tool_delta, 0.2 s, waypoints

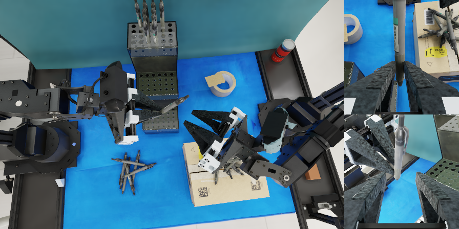R 47 401 111, -82 1 57, 54 33 77, 32. L -36 430 138, 85 51 9, 10 0 -99, 8. Camera 779, 0 96 29, 100 0 0

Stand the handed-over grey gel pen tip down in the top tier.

R515495495501505505499 L515500503500504501492
